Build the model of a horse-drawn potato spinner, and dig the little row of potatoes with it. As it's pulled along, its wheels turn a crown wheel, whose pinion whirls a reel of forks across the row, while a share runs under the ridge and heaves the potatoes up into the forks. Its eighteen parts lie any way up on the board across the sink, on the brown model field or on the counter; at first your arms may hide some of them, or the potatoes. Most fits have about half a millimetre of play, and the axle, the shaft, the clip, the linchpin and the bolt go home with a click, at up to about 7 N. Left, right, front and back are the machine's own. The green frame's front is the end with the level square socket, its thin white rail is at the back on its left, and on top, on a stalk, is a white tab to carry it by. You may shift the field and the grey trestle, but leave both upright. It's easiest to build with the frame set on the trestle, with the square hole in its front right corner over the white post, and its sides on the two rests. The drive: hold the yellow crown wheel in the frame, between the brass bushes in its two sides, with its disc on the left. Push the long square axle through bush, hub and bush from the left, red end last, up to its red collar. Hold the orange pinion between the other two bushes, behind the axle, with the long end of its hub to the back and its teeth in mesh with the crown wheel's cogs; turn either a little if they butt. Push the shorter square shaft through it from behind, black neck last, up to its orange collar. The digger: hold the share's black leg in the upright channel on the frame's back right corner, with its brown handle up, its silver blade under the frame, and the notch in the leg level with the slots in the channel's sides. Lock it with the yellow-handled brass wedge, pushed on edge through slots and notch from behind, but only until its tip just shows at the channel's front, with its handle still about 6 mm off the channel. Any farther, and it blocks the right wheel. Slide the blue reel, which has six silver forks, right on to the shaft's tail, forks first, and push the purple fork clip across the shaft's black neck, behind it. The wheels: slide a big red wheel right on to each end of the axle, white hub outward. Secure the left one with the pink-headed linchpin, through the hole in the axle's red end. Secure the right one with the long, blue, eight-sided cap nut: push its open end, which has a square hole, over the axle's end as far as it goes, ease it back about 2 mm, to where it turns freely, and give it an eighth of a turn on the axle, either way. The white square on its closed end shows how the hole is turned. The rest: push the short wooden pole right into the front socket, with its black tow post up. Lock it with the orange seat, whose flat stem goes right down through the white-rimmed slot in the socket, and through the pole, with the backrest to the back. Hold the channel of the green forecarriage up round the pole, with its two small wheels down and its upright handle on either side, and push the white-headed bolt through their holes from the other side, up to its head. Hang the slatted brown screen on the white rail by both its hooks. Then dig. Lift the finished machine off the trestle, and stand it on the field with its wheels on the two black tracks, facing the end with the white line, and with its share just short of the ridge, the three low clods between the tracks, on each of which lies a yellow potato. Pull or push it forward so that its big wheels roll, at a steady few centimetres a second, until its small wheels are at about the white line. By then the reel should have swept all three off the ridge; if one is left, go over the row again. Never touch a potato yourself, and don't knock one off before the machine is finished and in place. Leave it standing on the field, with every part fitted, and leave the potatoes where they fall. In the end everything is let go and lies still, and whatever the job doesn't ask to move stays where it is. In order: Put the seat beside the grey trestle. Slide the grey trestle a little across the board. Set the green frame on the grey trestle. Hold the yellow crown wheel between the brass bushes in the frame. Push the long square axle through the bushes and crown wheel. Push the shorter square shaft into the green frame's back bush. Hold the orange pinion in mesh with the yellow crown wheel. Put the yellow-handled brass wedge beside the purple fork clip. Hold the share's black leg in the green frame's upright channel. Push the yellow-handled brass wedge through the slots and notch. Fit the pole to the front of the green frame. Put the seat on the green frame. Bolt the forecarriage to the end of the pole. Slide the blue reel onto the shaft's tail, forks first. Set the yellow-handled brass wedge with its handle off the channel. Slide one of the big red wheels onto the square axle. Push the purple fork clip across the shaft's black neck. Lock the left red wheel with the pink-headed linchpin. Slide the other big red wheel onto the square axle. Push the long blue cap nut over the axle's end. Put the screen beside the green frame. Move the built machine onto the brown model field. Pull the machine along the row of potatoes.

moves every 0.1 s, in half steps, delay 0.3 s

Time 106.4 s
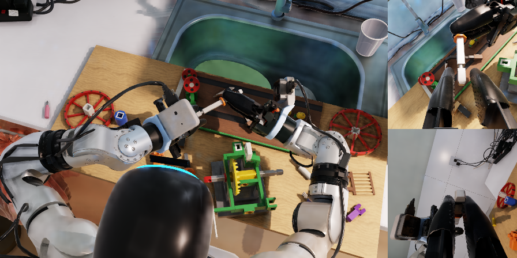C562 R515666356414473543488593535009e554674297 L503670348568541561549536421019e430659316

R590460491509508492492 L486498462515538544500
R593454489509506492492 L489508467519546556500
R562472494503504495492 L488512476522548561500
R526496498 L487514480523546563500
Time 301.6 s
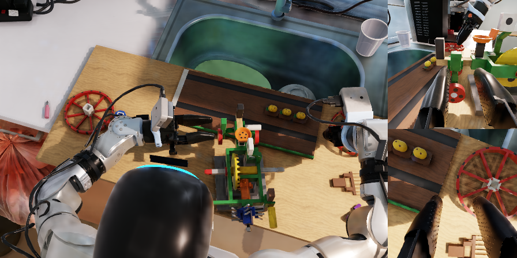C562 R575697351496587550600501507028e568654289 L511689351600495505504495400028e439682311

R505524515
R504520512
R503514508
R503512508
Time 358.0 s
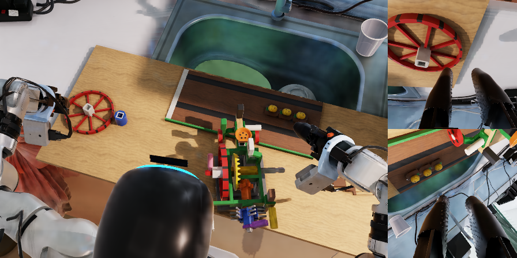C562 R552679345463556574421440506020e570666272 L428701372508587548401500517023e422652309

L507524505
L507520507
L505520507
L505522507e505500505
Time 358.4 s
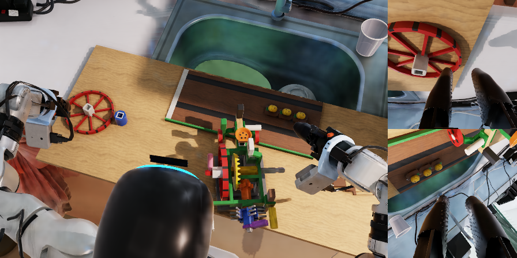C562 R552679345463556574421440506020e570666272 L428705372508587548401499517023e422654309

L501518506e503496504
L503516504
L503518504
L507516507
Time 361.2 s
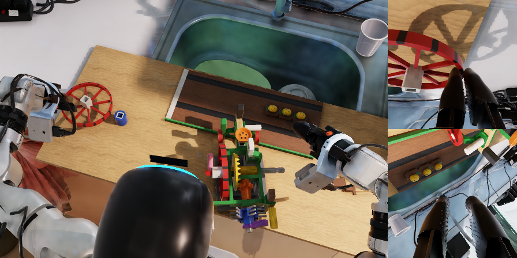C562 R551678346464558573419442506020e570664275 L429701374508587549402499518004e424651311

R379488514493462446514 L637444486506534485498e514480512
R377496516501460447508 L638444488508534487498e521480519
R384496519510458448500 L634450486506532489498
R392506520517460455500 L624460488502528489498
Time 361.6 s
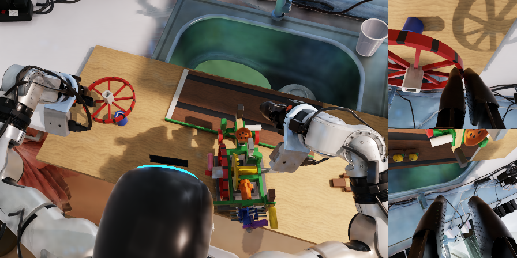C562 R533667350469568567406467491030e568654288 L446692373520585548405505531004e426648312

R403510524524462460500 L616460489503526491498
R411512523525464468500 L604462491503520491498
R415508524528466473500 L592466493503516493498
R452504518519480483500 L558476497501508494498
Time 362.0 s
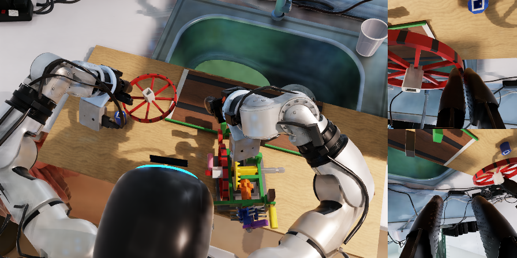C562 R510665353470571564408495462034e556649305 L470684371534583545414508550004e431646317

R486500512511494490500 L524486500
R501496508505500495500 L504490501
R499496504 L506488501
R499496504 L506490501
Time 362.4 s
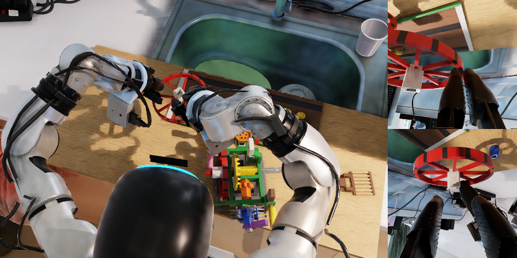C562 R496667356466567566417512446034e547650311 L484680370539582542419509557004e438644321

R499496504 L506490501
L506492501
L504492501
L504494499
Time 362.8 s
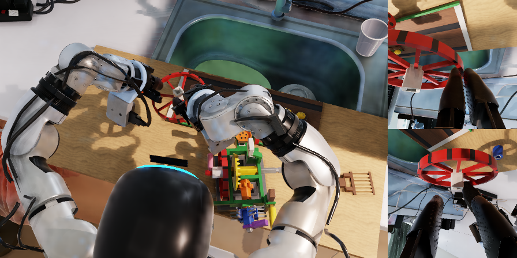C562 R497666356468567567417514446034e547650311 L484680370539582542418510557004e438644321

hold
hold
hold
hold
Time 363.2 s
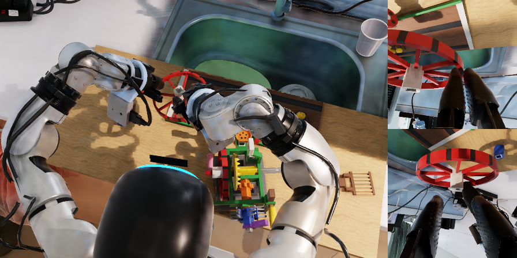C562 R497666357468566567417514446034e546650311 L484679370540581542419510557004e438644321

R498504502
R497508507
R494518513498500500500
R493524517
R496520515
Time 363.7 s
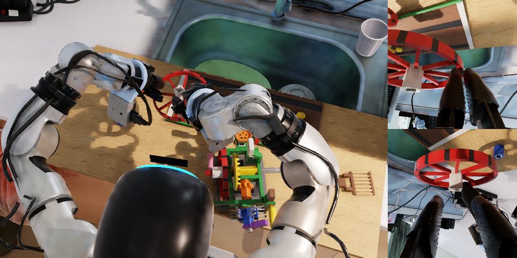C562 R496666357468566568417515446034e546650311 L484679370540581543418511557004e438644321

R498518514
R498518512
R498520512
R500516510
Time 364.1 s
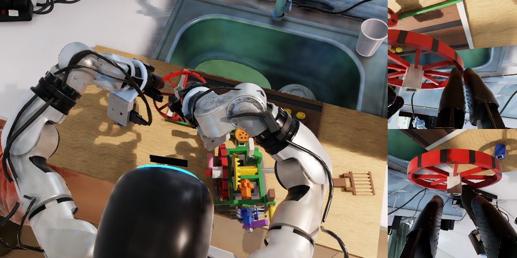C562 R495669359467566567417514446034e544652312 L484679370540581543418511557004e438644321

R498516511
R498516511
R498516511
R499514508
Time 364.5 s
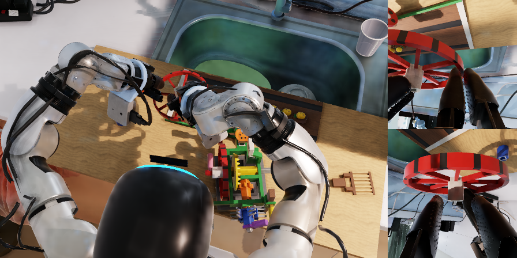C562 R494671361467567567417514446034e543653312 L484679370540581543418511557004e438644321

R499510506498500500465
R500506502498500500465
R500504500498500500481
R500504498498500500483
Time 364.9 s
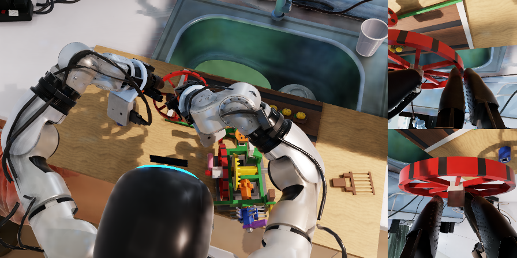C562 R493673363468567567417514446027e542653313 L484679370540581543418510557004e438644321

R500504498498500500483
R500504498498500500483
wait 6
L500500502500502500523
L500500502500500500523
L496502503500500502515
R500494502 L494504501
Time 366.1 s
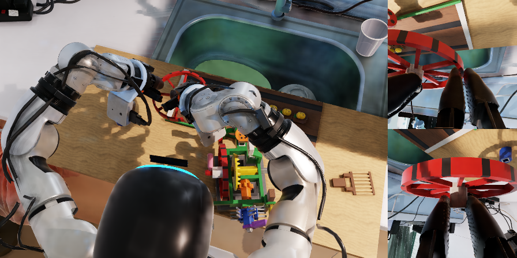C562 R493673363468567567417514446018e542653313 L484679370541581542419511557007e438644321

R500494502 L496504501
R500494502
R500494502
R500494502
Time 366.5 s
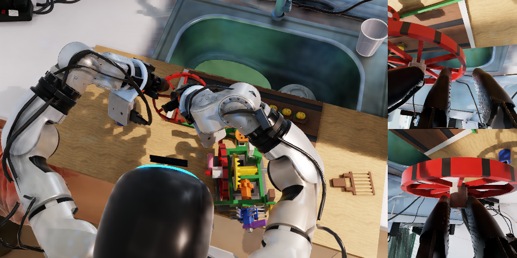C562 R494674363468568566417514446018e542654313 L485679370541581542419511558025e438644321

R500496502
R504498501500502502490 L498494500
R508500501500506502490 L494486501
R526488498493522509490 L477480506500498502500
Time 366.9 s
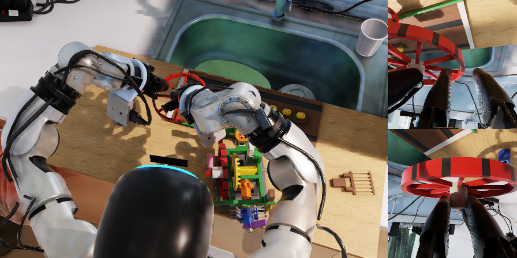C562 R493674363468568566417514446018e542654313 L484679370541581542419511558025e438644321

R544474497484538515490 L461478510500496502500
R563456492478554526490 L430502503497482505500
R577446489473562531490 L408526495493472509500
R590452481479562542490 L409562476486468512522
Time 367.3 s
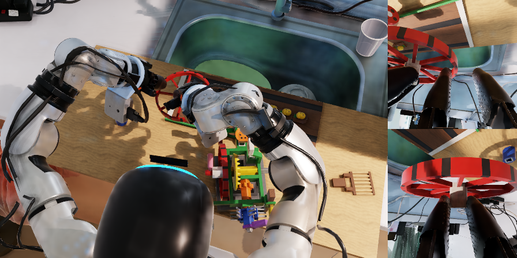C562 R496672363471568568413511452018e543654312 L482676370541581542419511558025e437643321

R598468478484560549490e575500453 L425582466478470514522
R607490474495556558490e596522428 L446602464469478519511
R611502472502552562490 L462608466463484524500
R600512469503540568490 L478572479475492518500
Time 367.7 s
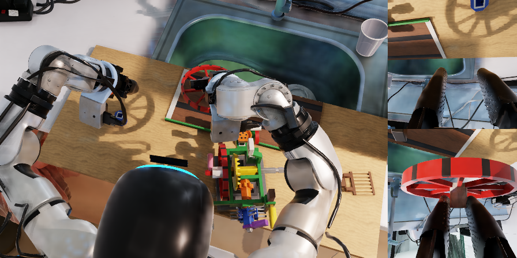C562 R509665362483572567402493483018e548652310 L467681370529585544410508544036e432644317

R597504472506536572490 L484534488487494510500
R589508473500524575490 L491510495e498490498
R583516472497516580490 L497506496e497490496
R580524471495510582490 L497504496
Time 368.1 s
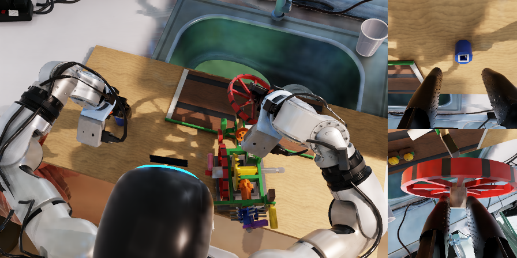C562 R534668356481568571413454520018e565659293 L460698364514594530406503533046e432648318

R580530467493508582490 L499504496
R563538451482508576490
R546550434471506570490
R517562416461504561490
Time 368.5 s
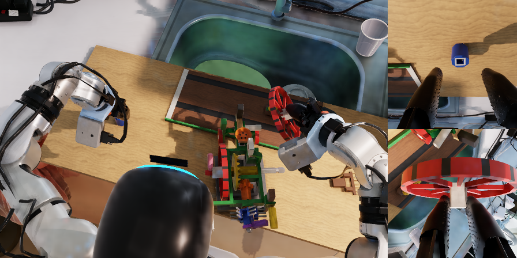C562 R549675351460557572447422533018e570665278 L459699364512595529405502532046e432647318

R497570405454504552490
R477562423459502537490
R469548446472500527490
R477526473486500514490
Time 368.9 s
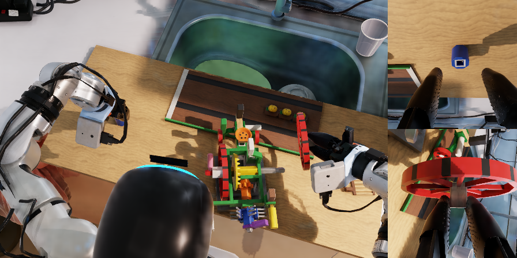C562 R557684341444550566480414548018e570667271 L459699364512595529405502532046e432647318

R488514486493500507490
R495504495
R499504494
R499504494
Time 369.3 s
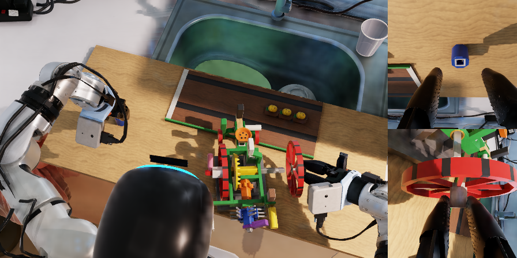C562 R553694330436551557495423564018e570668264 L459699364512595529405502532046e432647318

R499504494
R499504494
R499502496
hold
hold
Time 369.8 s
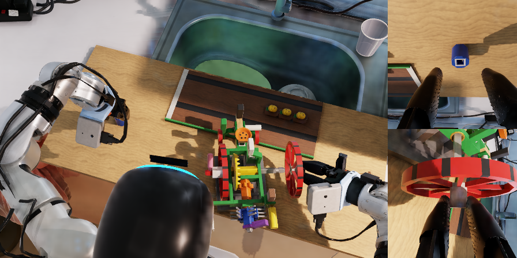C562 R552694330435551557496423564018e570668263 L459699364512595529405502532046e432647318

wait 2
R500500500496500501490 L500506502498500500496
R498500500494500501490 L503512506496498501500
R496502501488500500490 L502524510493496505500
R494500501486500500490 L500532512491494508500
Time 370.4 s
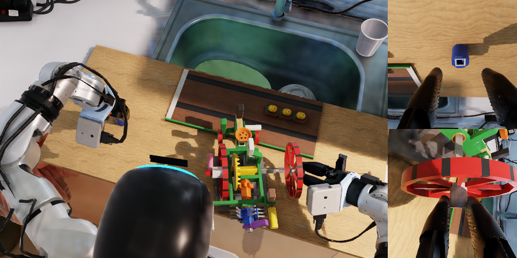C562 R552694329435551557496424565018e570668263 L459699364512595529405503532046e432647318

R496498503488500500490 L497526509493494507500
R496498501490498500490 L495522509497496507500
R496500501492498499490 L497522507497498505500
R496500501494500499490 L497524507
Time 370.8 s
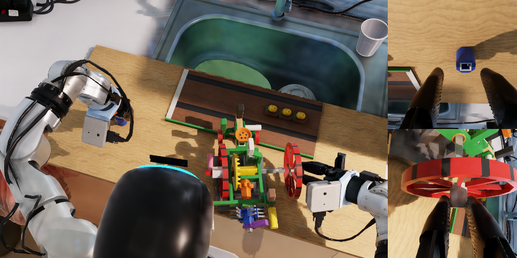C562 R552694329435555553497428570018e570667264 L461702365511596525405503530043e435649320

R496500503496500499490 L495522505
R496498503 L494520503
R496498501 L499520504
R494498501498500500490 L499522504
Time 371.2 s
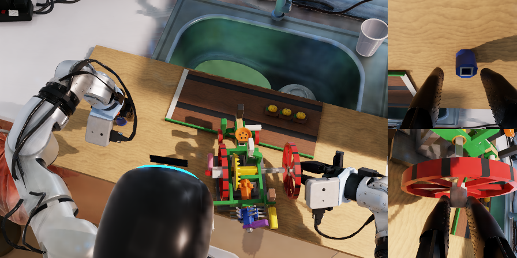C562 R551694329435557550497432573018e571666264 L461705366510597524404502529043e438650322

R496498501 L499520504
L496514501499498504460
L496508501498498502460
L496506499498500502473
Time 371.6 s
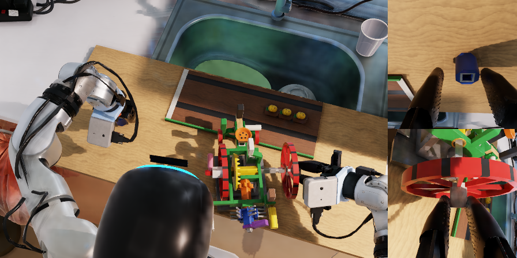C562 R550694329435558549496433574018e571666264 L461708367510597524404503529043e439651322

L496506499498500502477
L496506499499500504477
L496506499499500504477
L498506498
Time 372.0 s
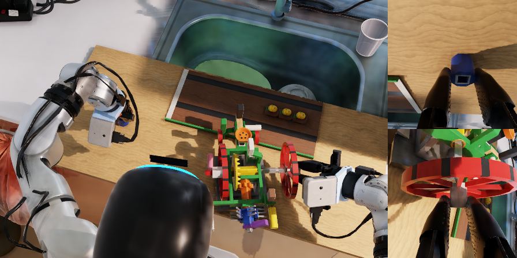C562 R550694329435558549497433574018e571666264 L461709367510597524404503528025e439652322

L498504498
L498504498
L498504498
L498504498
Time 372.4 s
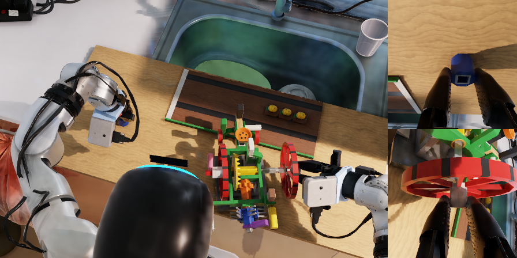C562 R550694329435558549497433574018e571665264 L461709367509597524404502528025e439652322

L498504498
L498504498
L498504498
L498504498
L498504498
R500500500 L498504498
R498500502498500500490 L498504498
R496500503 L498504498
R494500501496498499490 L498504498
R491502497 L498504498
R491502497 L498504498
R489502498 L498504498
R489502498 L498504498
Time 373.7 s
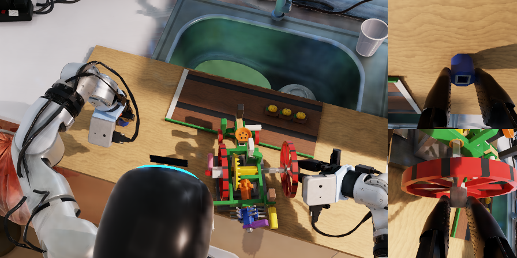C562 R550694330435559549497434575018e571665264 L461709367509597524404502528025e439652322

R488504498 L498504498
R488504498 L498504498
R486502500 L498504498
R484502499 L498504498
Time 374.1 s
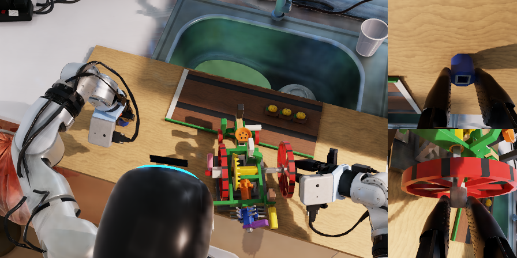C562 R548694329435559548496435575018e571665264 L461709367509597524404502528025e439652322

R484502499 L498504498
R484502499 L498504498
R486502500 L498504498
R486502500 L498504498
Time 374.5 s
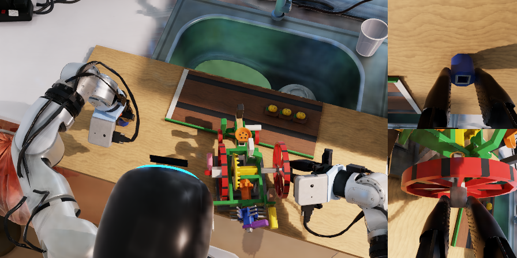C562 R546694329435559548496435576018e571665263 L461709367509597524404502528025e439652322

R492502499 L498504498
R496502499 L498504498
L498504498
L498504498
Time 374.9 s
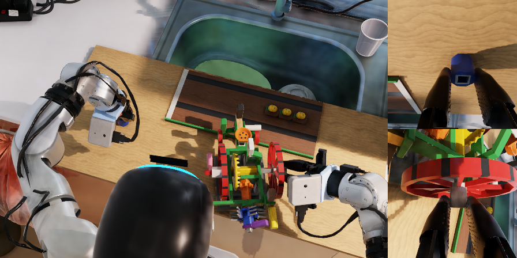C562 R543694329435559548496435576018e571665263 L461709367509597524404502528025e439652322

L498504498
L498504498
L498504498
L498504498
R498500500 L498504498
